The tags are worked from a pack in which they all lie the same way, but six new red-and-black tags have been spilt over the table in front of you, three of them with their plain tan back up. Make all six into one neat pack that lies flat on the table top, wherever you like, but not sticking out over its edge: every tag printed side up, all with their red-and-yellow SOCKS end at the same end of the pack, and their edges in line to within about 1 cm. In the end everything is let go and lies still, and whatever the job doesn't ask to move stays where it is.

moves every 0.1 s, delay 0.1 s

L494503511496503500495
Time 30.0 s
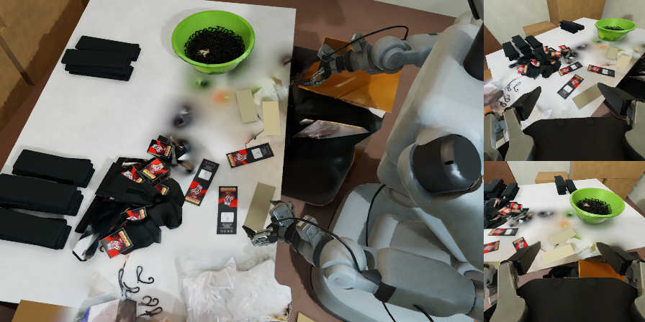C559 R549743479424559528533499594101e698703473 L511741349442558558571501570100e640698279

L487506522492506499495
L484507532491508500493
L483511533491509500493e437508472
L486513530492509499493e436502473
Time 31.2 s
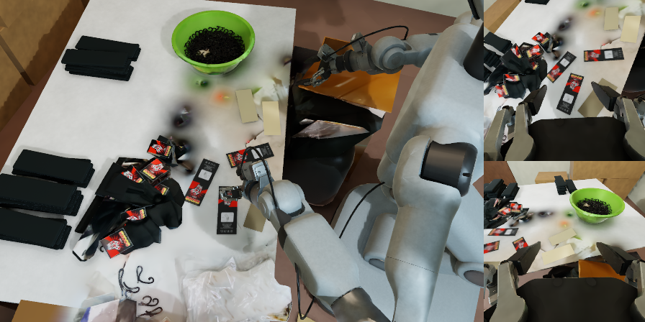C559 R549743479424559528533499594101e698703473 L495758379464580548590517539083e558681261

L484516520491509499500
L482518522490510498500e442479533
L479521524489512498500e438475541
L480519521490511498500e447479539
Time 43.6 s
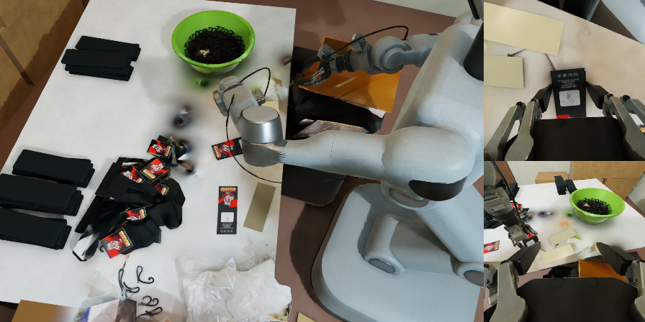C559 R549743479424559528533499594101e698703473 L511797444519598507531500405063e513676365

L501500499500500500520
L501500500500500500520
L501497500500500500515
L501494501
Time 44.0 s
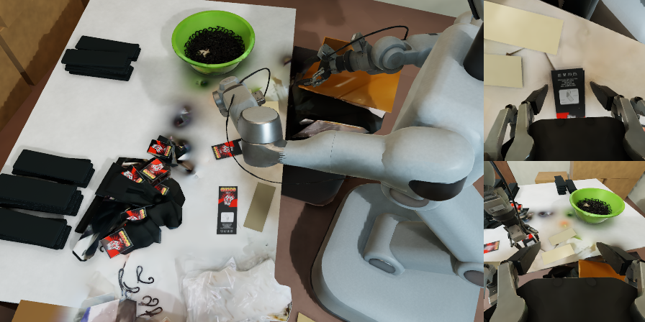C559 R549743479424559528533499594101e698703473 L511797443518598506532500405082e512675364

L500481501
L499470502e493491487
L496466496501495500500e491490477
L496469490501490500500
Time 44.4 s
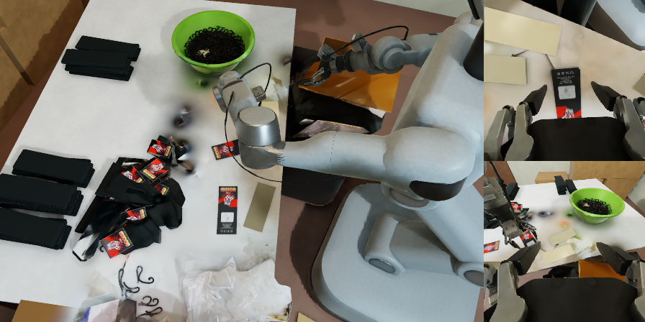C559 R549743479424559528533499594101e698703473 L511790442518598506533499406082e511673360

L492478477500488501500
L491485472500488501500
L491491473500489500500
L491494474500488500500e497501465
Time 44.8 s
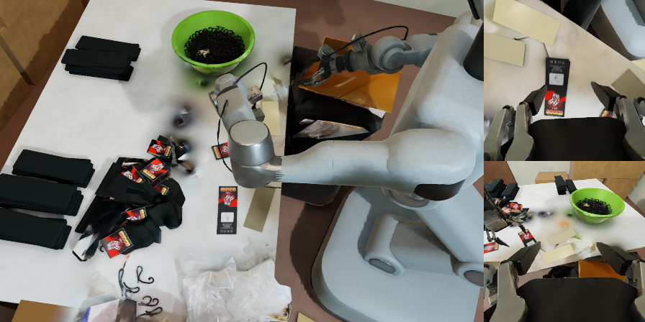C559 R549743479424559528533499594101e698703473 L507783433516598508549499413082e507669347

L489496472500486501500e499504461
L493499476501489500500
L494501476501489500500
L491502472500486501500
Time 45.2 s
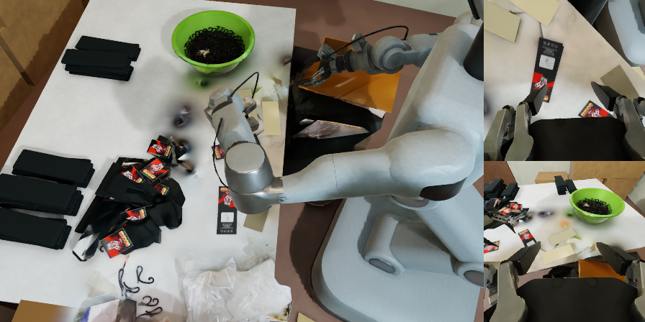C559 R549743479424559528533499594101e698703473 L502782422513599510564499423082e506670333

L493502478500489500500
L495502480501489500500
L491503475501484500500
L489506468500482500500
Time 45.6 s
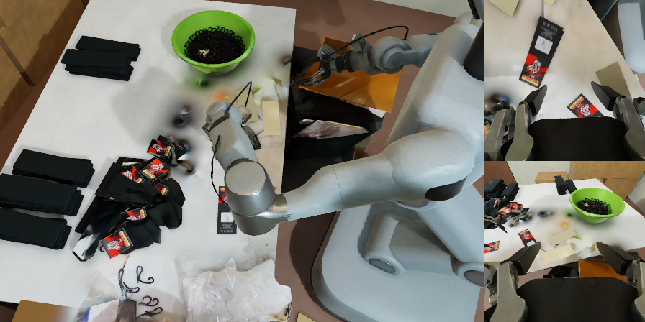C559 R549743479424559528533499594101e698703473 L498783412510599512577500436082e508670322

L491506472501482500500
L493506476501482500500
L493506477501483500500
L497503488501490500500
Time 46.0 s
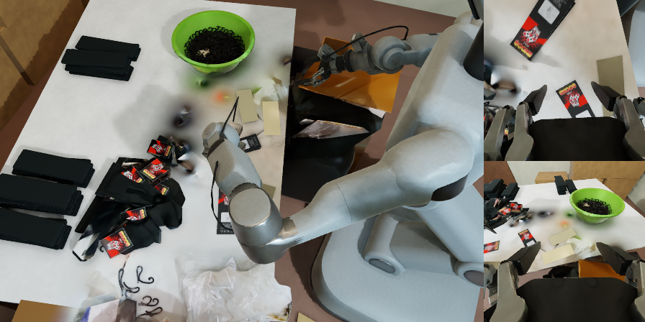C559 R549743479424559528533499594101e698703473 L494786400506599515591501459082e511672310

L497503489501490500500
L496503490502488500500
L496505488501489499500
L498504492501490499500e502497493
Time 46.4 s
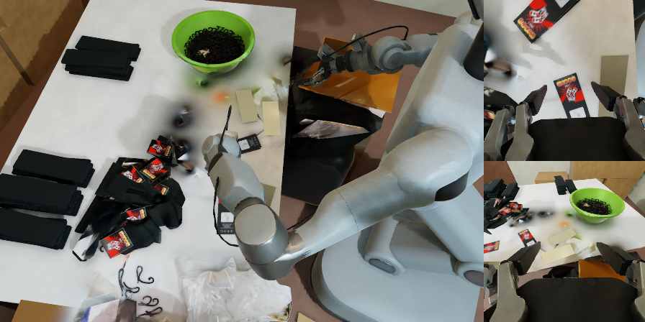C559 R549743479424559528533499594101e698703473 L492788394504598517597501474082e514674303

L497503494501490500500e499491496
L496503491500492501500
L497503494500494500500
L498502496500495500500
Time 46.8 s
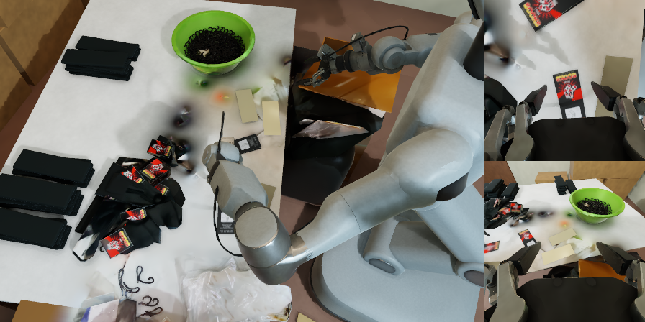C559 R549743479424559528533499594101e698703473 L492790392502598519599500487082e514672301

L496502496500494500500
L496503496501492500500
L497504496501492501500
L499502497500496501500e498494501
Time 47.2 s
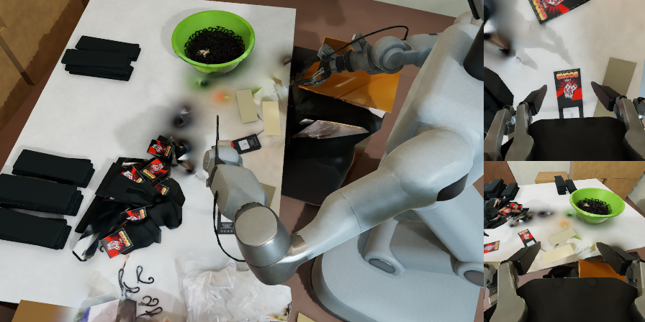C559 R549743479424559528533499594101e698703473 L491791391501598520600500497082e514671301

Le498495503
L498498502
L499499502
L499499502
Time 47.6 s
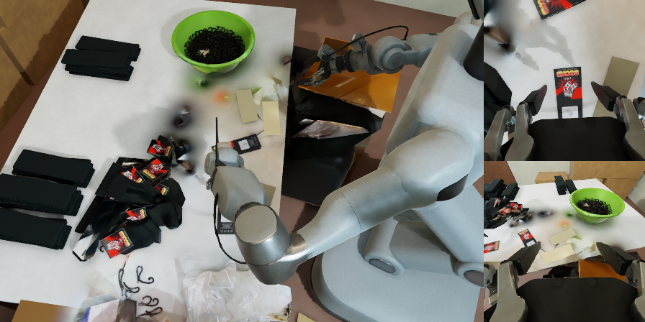C559 R549743479424559528533499594101e698703473 L491792390500598520600500499082e514669301

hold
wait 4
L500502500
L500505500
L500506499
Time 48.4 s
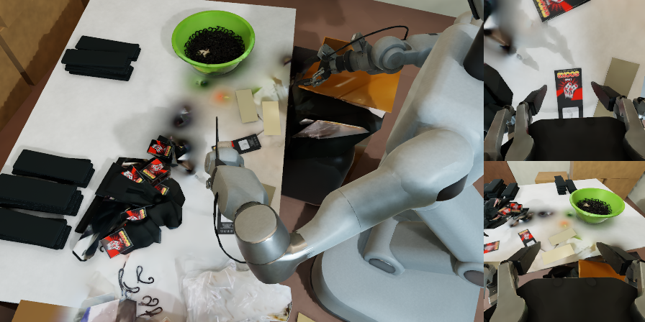C559 R549743479424559528533499594101e698703473 L491792391500598520600501499082e513669302

L501508498e494491509
L501508499e493488512
L498506497
L497505497
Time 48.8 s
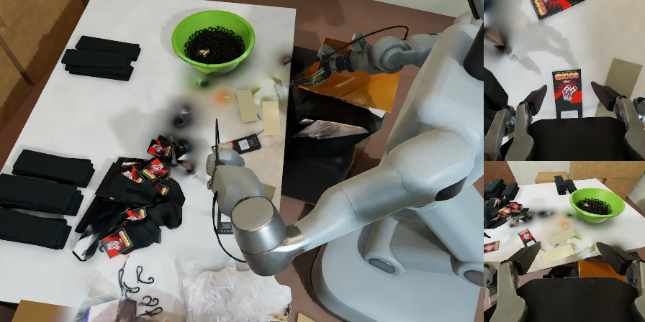C559 R549743479424559528533499594101e698703473 L491794391500598520600500499082e512667304

L498506499
L499506499e495492510
L501507498e494490512
L498506496
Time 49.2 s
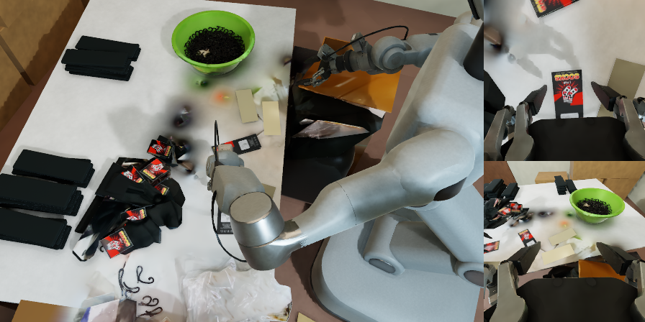C559 R549743479424559528533499594101e698703473 L491796391500598520600500499082e511666307

L498506497
L499506499
L500508499e496495511
L500507498e495492512
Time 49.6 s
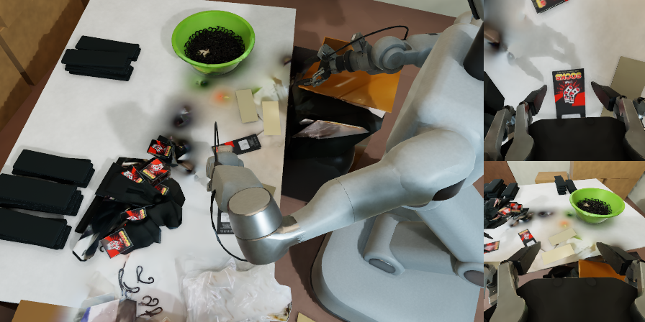C559 R549743479424559528533499594101e698703473 L491798391500598520600500499082e510665309

L497505496
L497504497
L499504499
L500505499e497495510
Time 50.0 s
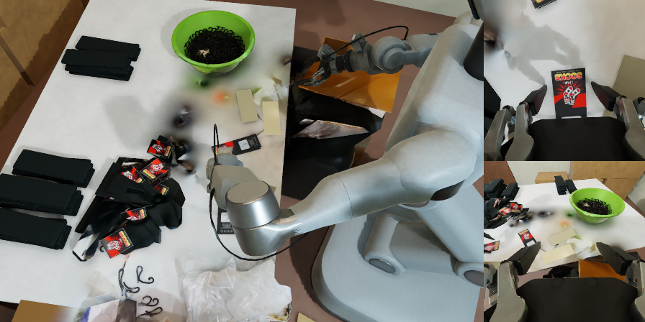C559 R549743479424559528533499594101e698703473 L491800391500598520600501499082e509663312

L500505499e496493512
L500500500500500500500
L500500500
hold
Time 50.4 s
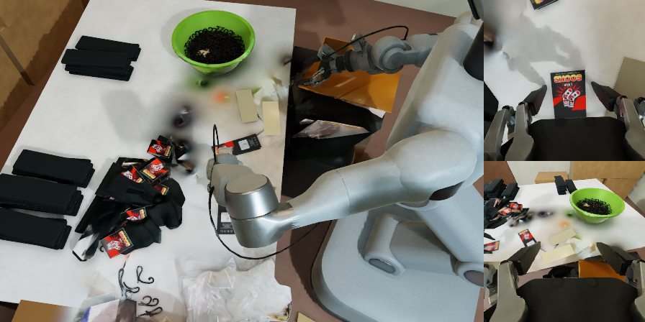C559 R549743479424559528533499594101e698703473 L491801392500598521600500499083e508661314

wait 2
L500499498
L500499497
L500498497
L500498497499500500500e497491507
L500500498e497490510
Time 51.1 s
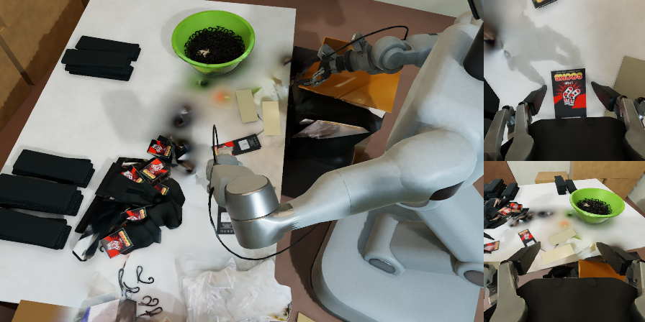C559 R549743479424559528533499594101e698703473 L491800391500598521600500500083e508661314

L500502499
L500504498
L500504499
L500505499
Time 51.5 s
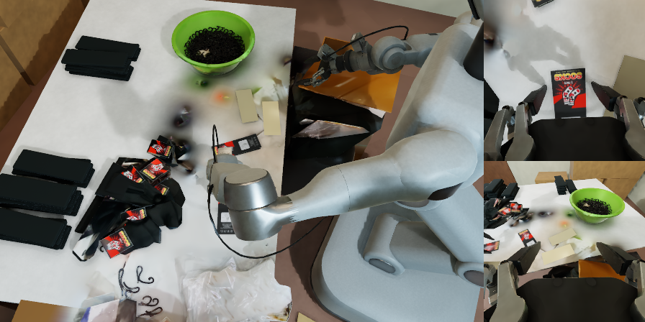C559 R549743479424559528533499594101e698703473 L491800391500598520600500500083e507659317

L500506499e498497509
L500500500
L500500500500500500500
L502503499
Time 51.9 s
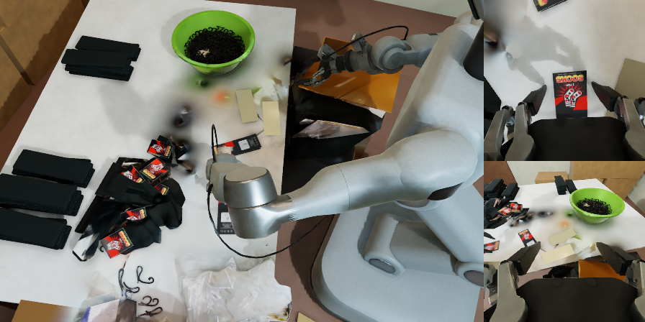C559 R549743479424559528533499594101e698703473 L490800392500598521600500500083e507658317

L501503500
L500501500500500500488
L500500500500500500488
L500500499500500500479e498494506
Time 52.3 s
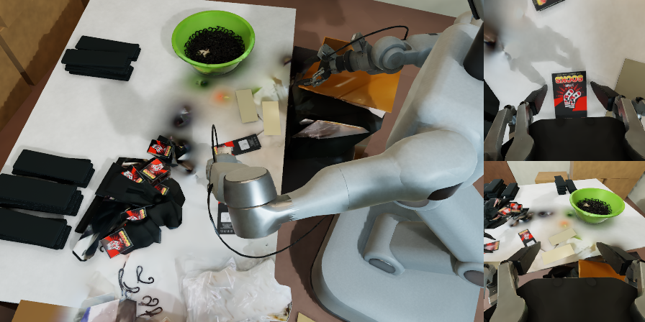C559 R549743479424559528533499594101e698703473 L491800392500598521600500500077e507658318

L501500498500500500484e498493507
L501498496499501500490
L501496496499500500495
L501475498499500500494
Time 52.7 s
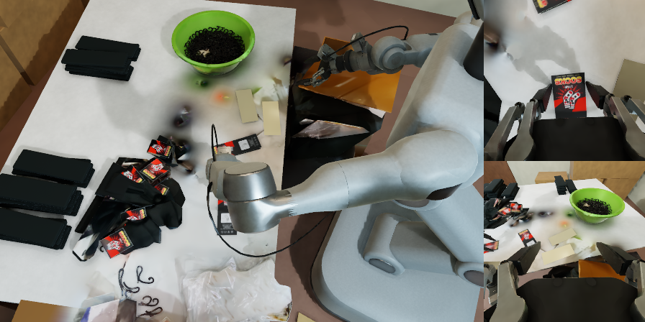C559 R549743479424559528533499594101e698703473 L491799392500598521600500500064e507655318

L501456500500500500494
L500467504501500500505
L502489503
L503500499
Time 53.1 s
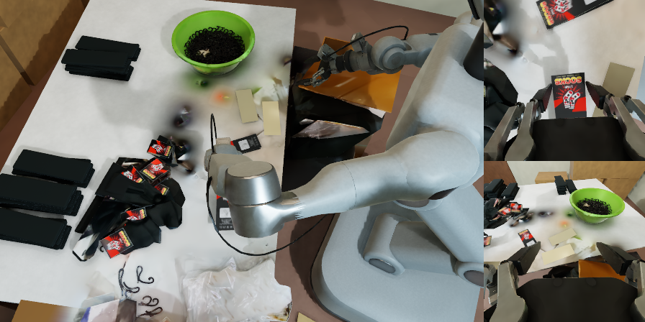C559 R549743479424559528533499594101e698703473 L490788392499598521600501501064e507649315

L502500499
hold
hold
hold
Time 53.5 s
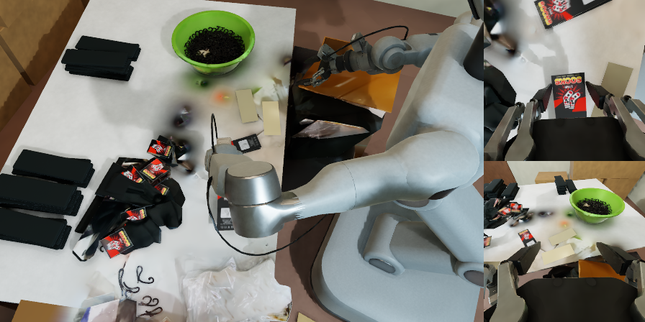C559 R549743479424559528533499594101e697703474 L491788392500598521600500501064e507649315

hold
R496504499502497497495 L501496504499495499500
R492508497504494493495 L501492509499490499500
R489514497507490490493e474490536 L502490520499486499500
R487519497508488489493e469485542 L505493523498483498500e496497520
R489522499508487489493 L506495526498482499500e495496526
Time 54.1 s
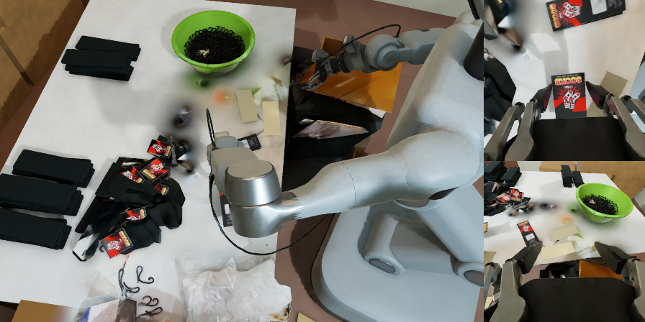C559 R546747477428565524523489597095e690701482 L491785396499598519598498518064e507650316

R488522497507487489493 L502495522497482500500
R489522500508487489493e457463549 L503496522498482499500
R490521501508487489493 L504497523499482499500
R491521501507486489500 L503498521499482500500e497495528
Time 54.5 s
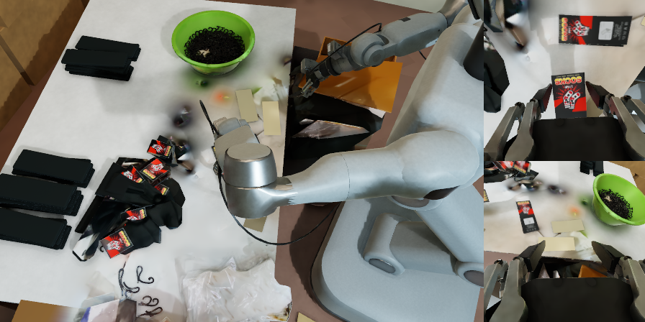C559 R542757476436574518501478597086e676691498 L493784405496599514589497545064e505650325

R491520499507485489500e454461531 L502499521499482500500e498492531
R491519503507485490500 L498498517497482501500
R491518503506485490500 L498499517498481501500
R491518504506485490500e454465516 L501499519499481501500
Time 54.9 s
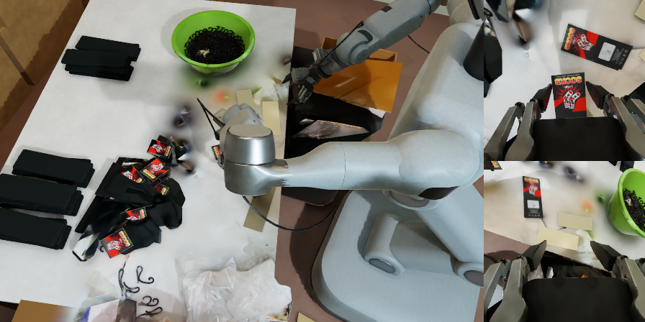C559 R539767474446583510474472592083e656676510 L495783414492599510571499570064e505650336

R491516503506485490500 L502500518499481500500
R492515504506485491500 L502500517499481500500
R492516504505484492500 L501501516499481501500
R493516504504484492500 L502501516500481501500e501529504
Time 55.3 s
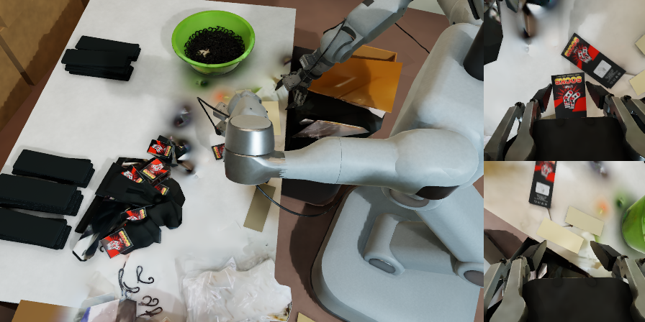C559 R536773473454589505452471583083e642666514 L495783419490599506552500586064e505653341

R493515504504484492500e463480499 L502501515500481501500e502536500
R493514503503484492500e460476498 L504503515501480500500
R494514505504484492500 L504502515500481501500
R494513506503484492500 L502502513500481502500e505531507
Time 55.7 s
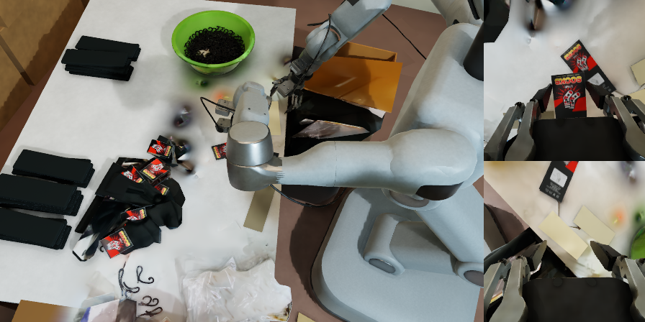C559 R534779472465594498430475568083e628659513 L496783425487599502526501597064e506663343

R494513503502483493500 L502502512500481501500e507538503
R494512505502483493500e465483490 L505505511501480500500
R496512504501484493500e465485488 L503504512501480501500
R495510506501483494500 L503504509500480502500e509529508
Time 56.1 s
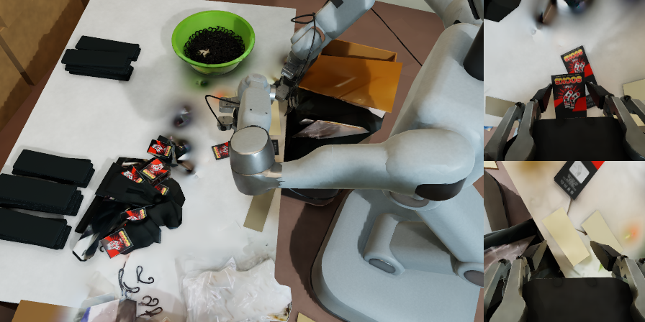C559 R533785470478597491412484545083e613654509 L497784430484599498495501600064e508675347

R496511506500483494500 L501504507500480502500e511534506
R496510505500484494500 L506507505501483500500
R496508506500486495500 L503505503501488501500
R497506504500490497500 L501503501500492501500
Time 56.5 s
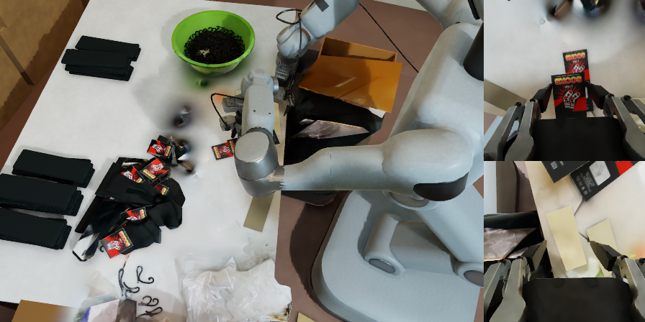C559 R531789471489598485403492522083e603653505 L497785432481598495472500596064e511683350

R498506504499491497500 L501502500500497500500e504511499
R500507501498488496500 Le504511497
R499507503499489496500 L502502499
R499507503499490497500
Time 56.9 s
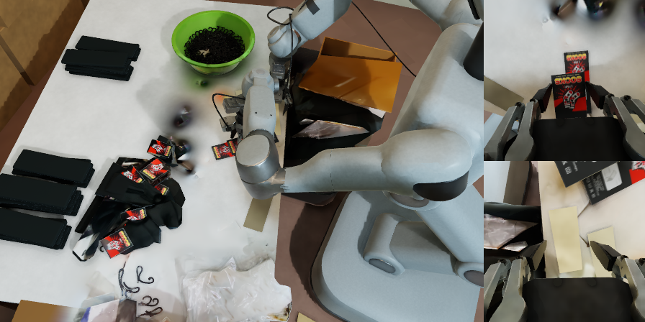C559 R531790471495598482400496509083e597653502 L497785432481598494469500595064e512685350

R500506502498489497500
R501504503499494498500
R500502503
R501502501
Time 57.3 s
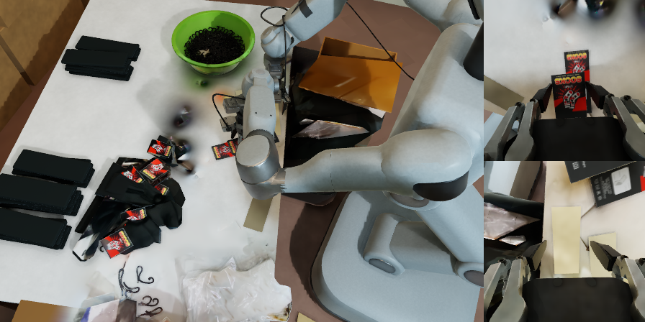C559 R530792471500598480400499498083e594655500 L497785432481598494469500595064e512686350

R501502501
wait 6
L486504502
L471508504
L474506502
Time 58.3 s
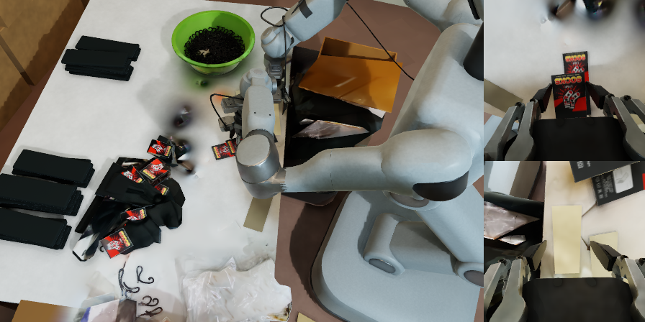C559 R531792471500598480400500498083e594655500 L494787433482598494470500595064e513686351

L478512502500498500500e506512506
L477519505e510517510
L479521502
L486517499
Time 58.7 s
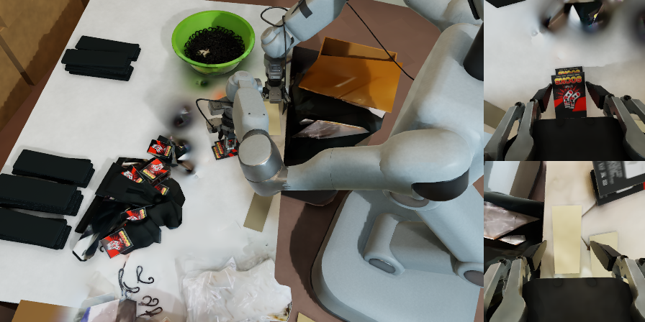C559 R531792471500598480400500498083e594655500 L484792434482598494470500595064e515690354

L493515500500498501500
L498510500
L500504500
L499500500
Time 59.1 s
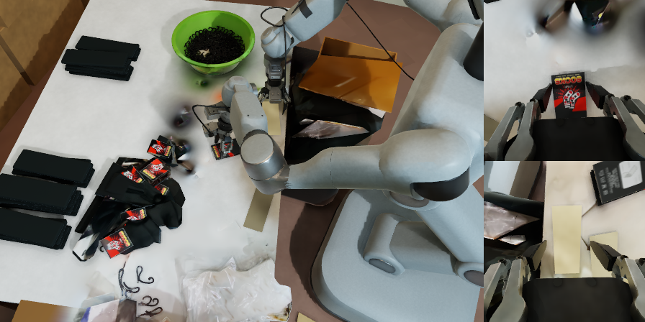C559 R531792471500598480400500498083e594655500 L482797434481598493468500595064e517692356

hold
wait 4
L499500500500500500518
L499500500500500500518
L499497500500500500514
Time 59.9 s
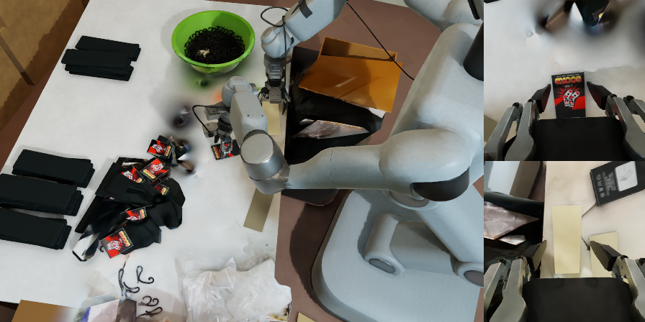C559 R531792471500598480400500498083e594655500 L482797434481598494468500595073e517692356

L499494500e501503497
L500482500e498499494
L503473501
L502470502505503499500
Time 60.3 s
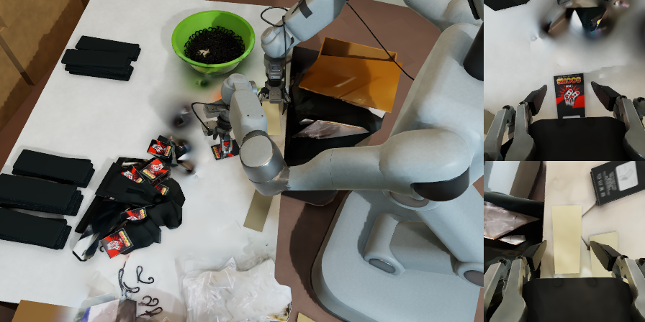C559 R531792471500598480400500498083e594655500 L481792433481598493467501595082e516692353

L502473501510506500500
L505473495514508500500
L510470494516510500500
L512469491517510500500
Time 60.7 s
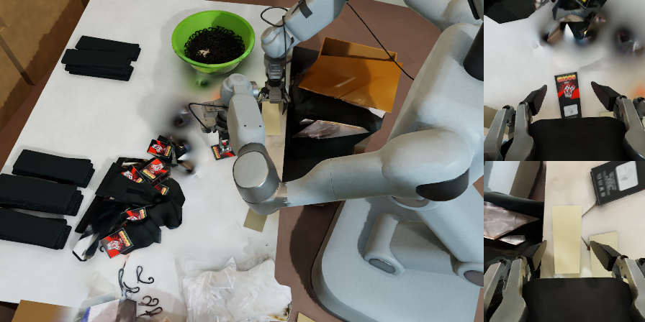C559 R531792471500598480400500498083e594655500 L481779432481597512477483596082e513688335

L513471490517511500500
L513473489517510501500e514504439
L513474488517510501500e519505441
L515476488517510501500
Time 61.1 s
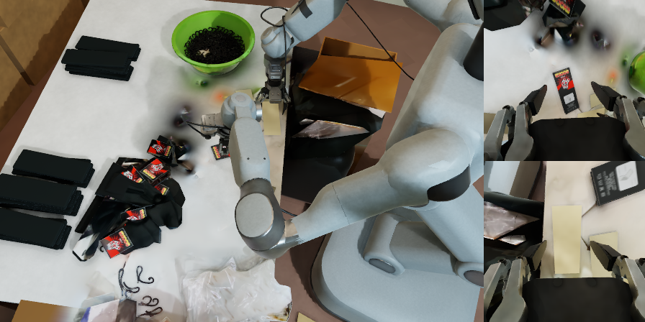C559 R531792471500598480400500498083e594655500 L484769428482592535490463592082e515686313

L511476487516509502500
L512477487516508503500
L511478487517508503500
L512481487516509503500
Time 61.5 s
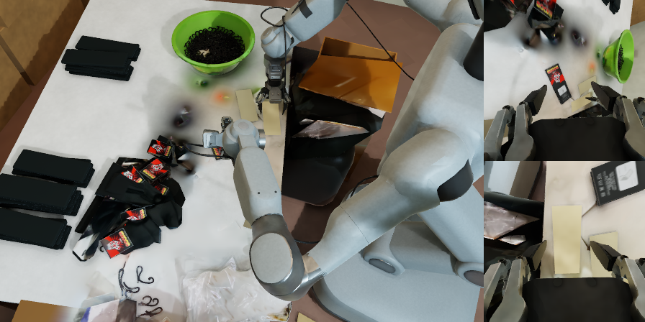C559 R531792471500598480400500498083e594655500 L488759423485579559503441580082e523683293

L509482487516508504500
L509483488516507504500e523492469
L510485487516507504500e522493474
L509485488516507504500
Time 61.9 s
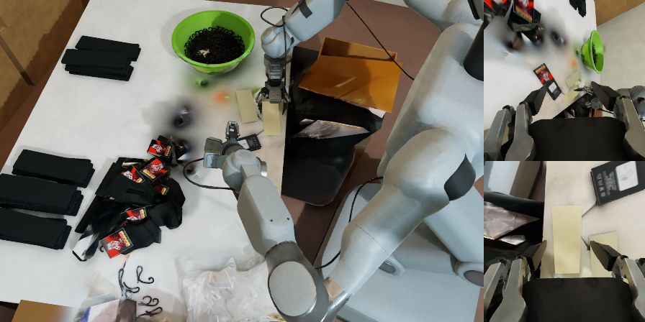C559 R531792471500598480400500498083e594655500 L491750419489561578516423562082e531678279

L507487487516506504500
L505488488516505504500
L505491488515505505500
L505492489515505505500
